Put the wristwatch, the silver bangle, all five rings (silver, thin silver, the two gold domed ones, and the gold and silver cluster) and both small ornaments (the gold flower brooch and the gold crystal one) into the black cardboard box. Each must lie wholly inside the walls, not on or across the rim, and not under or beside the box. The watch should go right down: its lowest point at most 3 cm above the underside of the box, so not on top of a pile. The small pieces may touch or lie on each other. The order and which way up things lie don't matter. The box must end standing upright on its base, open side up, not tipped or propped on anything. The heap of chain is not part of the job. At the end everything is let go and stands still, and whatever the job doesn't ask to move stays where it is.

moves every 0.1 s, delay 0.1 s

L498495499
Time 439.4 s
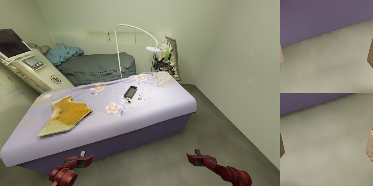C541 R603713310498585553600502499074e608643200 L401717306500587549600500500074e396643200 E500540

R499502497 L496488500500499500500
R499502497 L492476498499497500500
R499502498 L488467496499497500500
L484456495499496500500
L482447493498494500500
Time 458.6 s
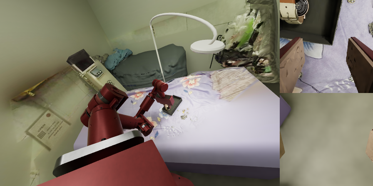C539 R616709169548585522539502408074e518639122 L502675378511599498579490440035e448635336 E568556

L496501444498499501500
L496502446
L497504450498500501500
L497515464
L498524478499499501500
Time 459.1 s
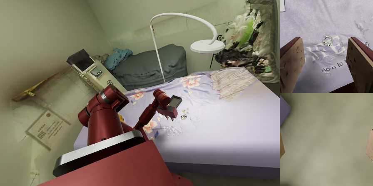C539 R616709169548585522539502408074e518639122 L500677351509599496580490441035e444639318 E568556

L498534490
L499541497
L499531499
L499519499
L500508500
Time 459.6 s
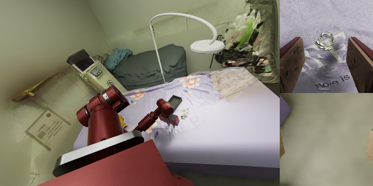C539 R616709169548585522539502408074e518639122 L500693347508600495581490442035e438639311 E568556

L500502500
hold
hold
L500500500500506500494
L500500500501512500494
L500501501502522499500
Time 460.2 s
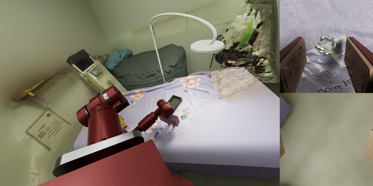C539 R616709169548585522539502408074e518639122 L500694347508600495577491437031e437639312 E568556

L500502500502530499500
L499503500501522499500
L499504500501512499500
L500506500501506500500
L501508500
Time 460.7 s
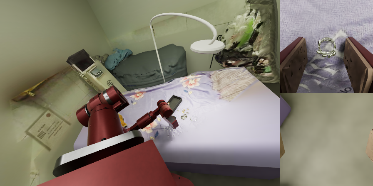C539 R616709169548585522539502408074e518639122 L500696347508600495550491414030e433638318 E568556

L501506500
L500504500
L500503500
L500503499
L500502500500500500469
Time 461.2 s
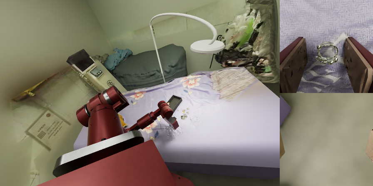C539 R616709169548585522539502408074e518639122 L500698347508600495549492413030e432638318 E568556

L500500500500500500469
L500500500500499500484
L500500500500499500484
L499500500500500500484
L499494501
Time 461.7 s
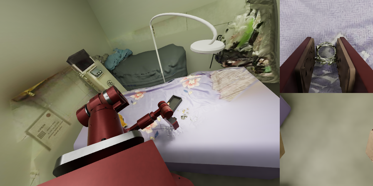C539 R616709169548585522539502408074e518639122 L501698347509599494548491413017e432638318 E568556

L499488501
L500477501501500499490
L500468501502500499490
L500473500
L500482500501500499490
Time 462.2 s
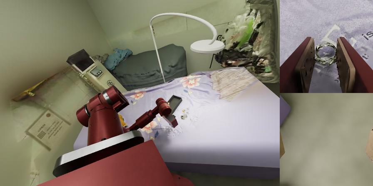C539 R616709169548585522539502408074e518639122 L500688347509600496549492413017e433638319 E568556

L500492500
L500498500
hold
hold
L500493501
L501487501
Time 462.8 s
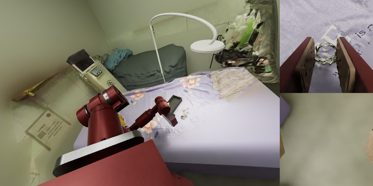C539 R616709169548585522539502408074e518639122 L500685347510599497549492413017e434638320 E568556

L505484514
L508483527501500499490
L512489542
L515496551
L516498556
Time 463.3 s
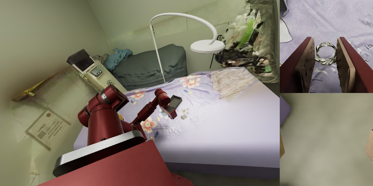C539 R616709169548585522539502408074e518639122 L503678361510600498548493413017e441637330 E568556

L516499556501500499490
L516498556
L516498555501499499490
L516499553
L515500550
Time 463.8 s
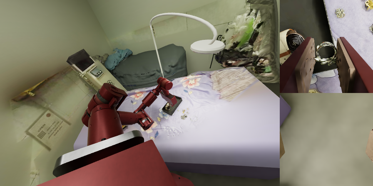C539 R616709169548585522539502408074e518639122 L512679390510599499548494413017e451630348 E568556

L512510536501500499490
L510520522
L507533509
L507540503
L505531500
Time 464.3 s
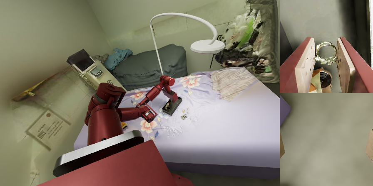C539 R616709169548585522539502408074e518639122 L518689403512599499549494413017e458625355 E568556

L503519499
L501509500500500499514
L501502500500500499511
hold
hold
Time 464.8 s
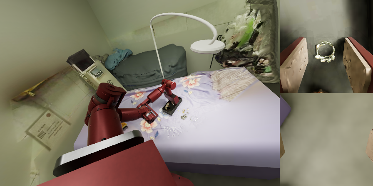C539 R616709169548585522539502408074e518639122 L518697403512599499549494413029e459626353 E568556

hold
hold
L499495500
L499490500500502500500
L497478499500505501500
L496468499500506501500
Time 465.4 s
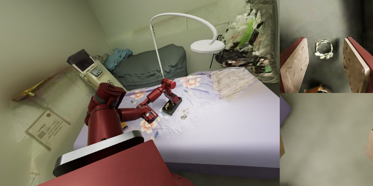C539 R616709169548585522539502408074e518639122 L518693403512599499546494412028e458626354 E568556

L498473494501512500500
L501481489502519501500
L503489482502529502500
L505495478502537502500
L506499475502540503500
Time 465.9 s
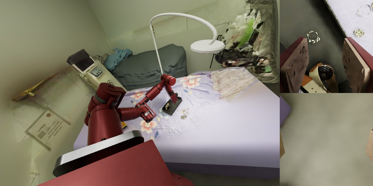C539 R616709169548585522539502408074e518639122 L519682397510599498509497400028e457624356 E568556

L507500475503541503500
L506501479502535502500
L504503483502529502500
L502504490501520501500
L501505494500511500500
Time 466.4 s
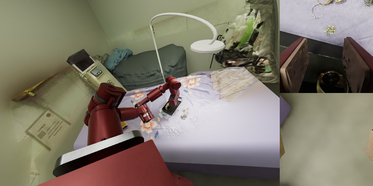C539 R616709169548585522539502408074e518639122 L522683387504600498447500415028e456624356 E568556

L500503498500505500500
hold
hold
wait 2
L500505499
L500510499501501499500
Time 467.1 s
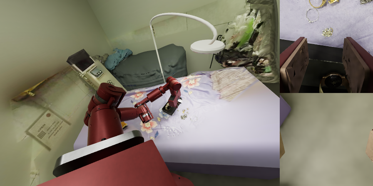C539 R616709169548585522539502408074e518639122 L522684386504600498441501419028e456624356 E568556

L499520499501503498500
L498529499501503497500
L498526498500502498500
L499520498500502499500
L501515499
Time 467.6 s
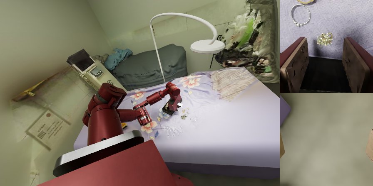C539 R616709169548585522539502408074e518639122 L522695385508600498438503422028e452626354 E568556

L501512500
L501509500
L500506500
L500503500500500500472
L500501500500500500472
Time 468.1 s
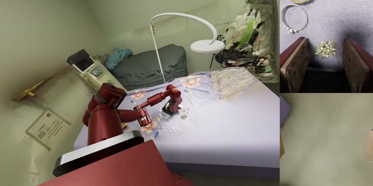C539 R616709169548585522539502408074e518639122 L522700385508600498438504422022e453626353 E568556

L500500500500500500484
L500500500500500500484
L500500500500500500484
L500492500
L499485500
L499472500500500499490
L499460500500500498490
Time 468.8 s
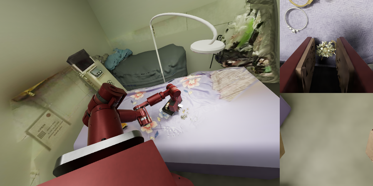C539 R616709169548585522539502408074e518639122 L522695385508600498437504422016e452626353 E568556

L499467501
L499479501
L500490500
L501497500
hold
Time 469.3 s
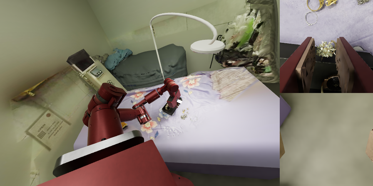C539 R616709169548585522539502408074e518639122 L522683385510599499437505423016e451625356 E568556

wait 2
L498495503
L498490505499500499490
L492491521
L487494535
L484497544500499499490
